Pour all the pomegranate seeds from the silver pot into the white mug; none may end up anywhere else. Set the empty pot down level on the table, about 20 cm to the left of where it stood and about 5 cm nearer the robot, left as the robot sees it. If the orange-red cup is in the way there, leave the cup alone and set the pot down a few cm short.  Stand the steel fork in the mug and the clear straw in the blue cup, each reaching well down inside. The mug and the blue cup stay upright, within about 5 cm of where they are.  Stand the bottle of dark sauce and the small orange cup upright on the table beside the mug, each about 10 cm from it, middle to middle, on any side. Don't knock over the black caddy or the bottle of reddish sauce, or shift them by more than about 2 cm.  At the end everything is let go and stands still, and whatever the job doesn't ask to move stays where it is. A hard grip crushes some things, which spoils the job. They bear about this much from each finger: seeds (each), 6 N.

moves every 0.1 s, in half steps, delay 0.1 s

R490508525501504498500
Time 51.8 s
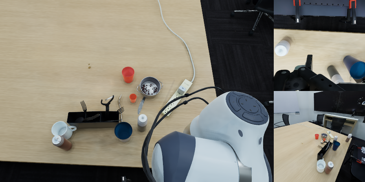C563 R527652274485598490401485498088e522579164

R481516552501506498500
R468538580500510497500
R467552592498514496500
R463564599502516494500
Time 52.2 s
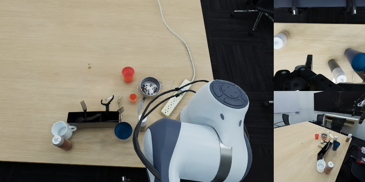C563 R522659288487599491401487505088e522573176

R459570604502516494500
R461574605502516494494
R461576605501516496494
R461576605501518496491
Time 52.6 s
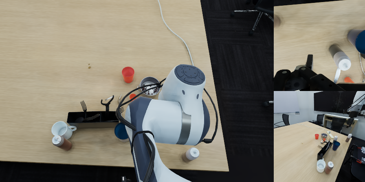C563 R514675309490599494402491516082e521565201

R461576602502518494500
R462578603502516494490
R464578602502516494494
R466578602502516494490
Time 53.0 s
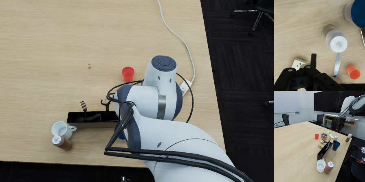C563 R506692330493600497404494529072e518566229

R464580602502516494495
R465578597502516494495
R468574593502516494500
R473564581501514496500
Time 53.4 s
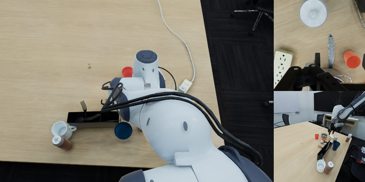C563 R499706347496600499408497538067e515574250

R475558572501512496500
R480550563501510496500
R481546555501510496500
R488540537500508497500
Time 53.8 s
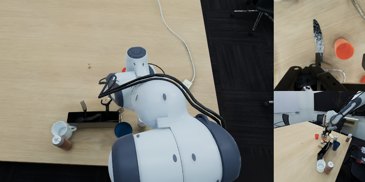C563 R493719362499600499412499547066e511585266

R494534526
R498518512
R499504507
hold
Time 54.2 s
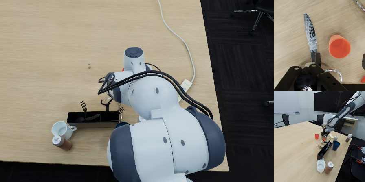C563 R493724365499600499412500548066e510590271

hold
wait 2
R498522499
R497546497
R496560499503502500500
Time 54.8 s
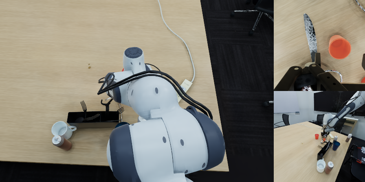C563 R492726365500600499412500548066e510591272

R496554502
R496536502
R497530500
R497522503
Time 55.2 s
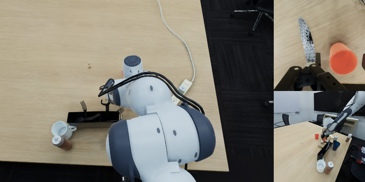C563 R492736364500600500413500549066e508595275

R499516502
R499506502500500500460
R500504503500500500460
R500502503500500500460
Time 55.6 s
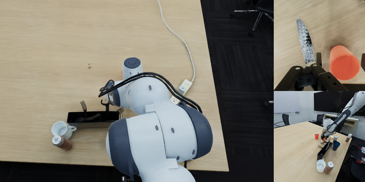C563 R491739364500600500413500549054e508597277

R500502503500500500460
R499500502500500500460
R500502500500500500460
R497490503500500500460
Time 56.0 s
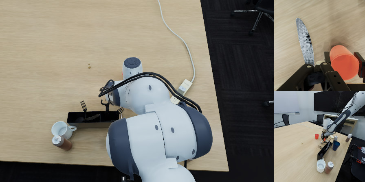C563 R491739365500600500413500549041e508597277

R495478506500500500460
R489462507
R487454507
R485454509
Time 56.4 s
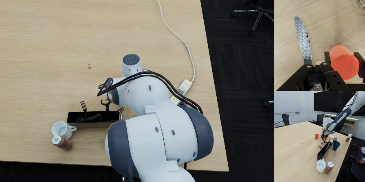C563 R490732366500600500413500549041e508595275

R488458508
R493476505
R498492499
hold
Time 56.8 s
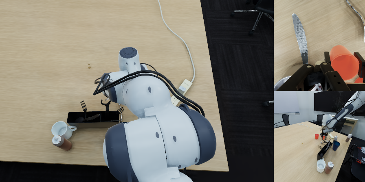C563 R488727368500600500413500549041e507593273

hold
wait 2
R493474502500494500490
R485450503500486500490
R464422497500478500490
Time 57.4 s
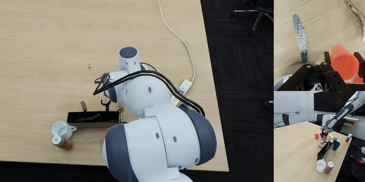C563 R487724368500600500411500546041e507592272

R448418488498474499490
R424424479498470499490
R411428474498468499490
R399438469500468500490
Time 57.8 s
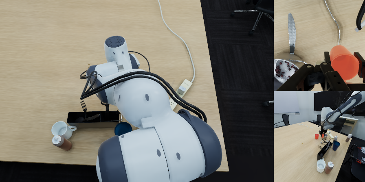C563 R471706365500600500403500524041e505585265

R397444468500468500490
R393458467500466500490
R391462466498466499490
R390472464498468499490
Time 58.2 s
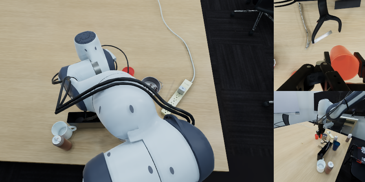C563 R448696357500600500400500499041e500583261

R387478465500468497490
R386494466501466498490
R384504465500466500490
R387522468498468499490
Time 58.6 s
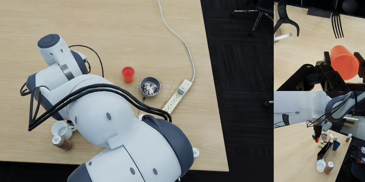C563 R423694349500600500403500474041e492586261

R392534471498468499490
R402562475500466500490
R415578477500466500490
R439594486501470498490
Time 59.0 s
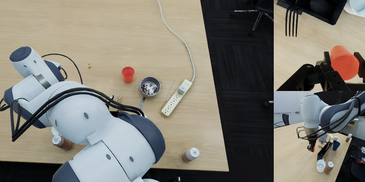C563 R403706342500600500413500451041e483595265

R454596491500472500490
R474590497500474500490
R484582500502476501490
R490570502502480501490
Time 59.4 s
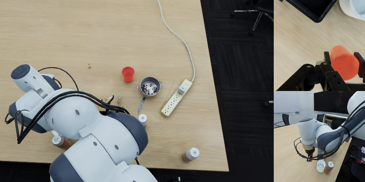C563 R397723340500600499423500436041e478606270

R493562499500482500490
R497548503500490500490
R498540506
R499528504
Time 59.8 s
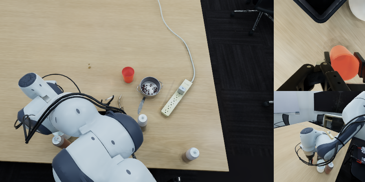C563 R395736340500600499430500429041e475613273

R500520503
R499506502
hold
hold
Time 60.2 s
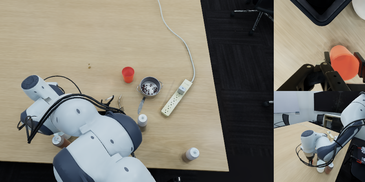C563 R395739340500600500430500429041e475615273

hold
R500500500501498498518
R500502500500498500518
R500500500500500500518
R500500500500500500512
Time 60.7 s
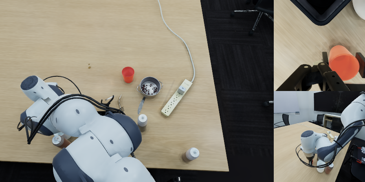C563 R396739340500600500430500429055e475614273

R499470502
R498442499
R510404498498510499500
R519392492497522500500
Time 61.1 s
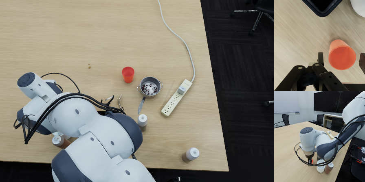C563 R395728341500600501428501431059e477608270

R547390489499528502500
R572394484500528500500
R602412480498530499500
R611428477498530499500
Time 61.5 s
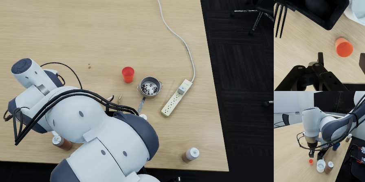C563 R409706339500600500415500448059e486592262

R621452478500530500505
R624460477502530501505
R628470475502528501508
R630474477500528500500
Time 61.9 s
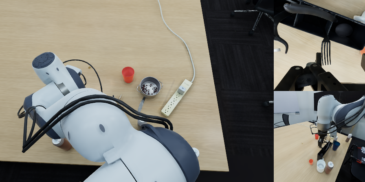C563 R434696336501600500405501468064e498577251

R630482477500530500508
R630486477500530503500
R630492477502530501507
R631494475500530500500
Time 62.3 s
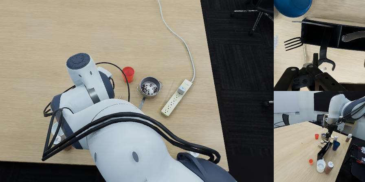C563 R462693332500600500400500491072e508569239

R623496479500528500500
R619498481502526501500
R606502481502524501500
R595504482500522500500
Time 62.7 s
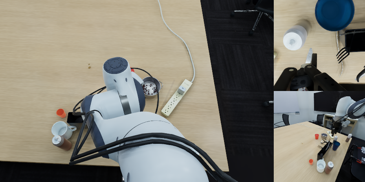C563 R485692328500600500400500509076e514566231

R577504488500518500500
R570504490500514500500
R550512489500510500500
R536516491500508500500
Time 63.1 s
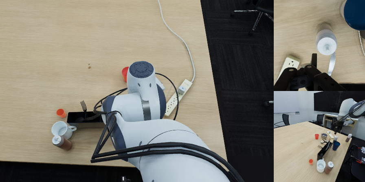C563 R502694326500600500403500523076e517565227

R514512496
R506504499
hold
hold
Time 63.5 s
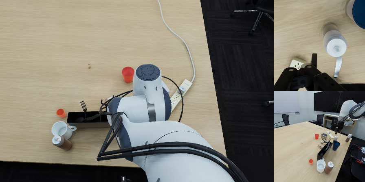C563 R504695325500600500403500525076e517566228

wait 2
R498532499
R498562499
R499582502
R500574503
R500554503
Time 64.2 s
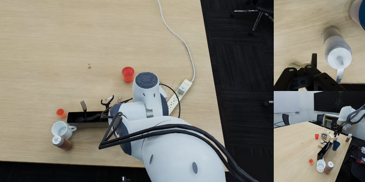C563 R503709325500600499403500525076e516568236

R502546501
R500532503
R502522501
R502510501501500498460
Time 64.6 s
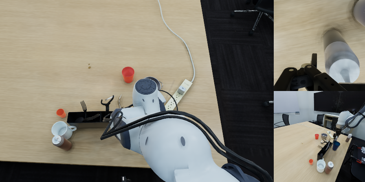C563 R503716325500600499403500525076e515570242

R502504501501500498460
R502500501500500500460
R502500501502500501460
R502500501500500500460
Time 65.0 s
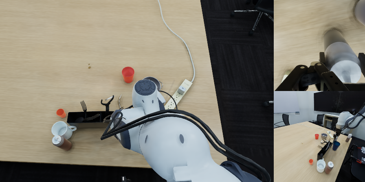C563 R504717325500600500403500524048e515570242

R500502500500500500460
R500490500500500500460
R500478500500500500460
R500458500
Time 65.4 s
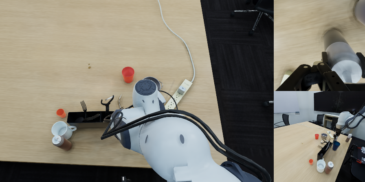C563 R504715325500600500403500524047e516569241

R500446500
R498448499
R498454499
R498474499
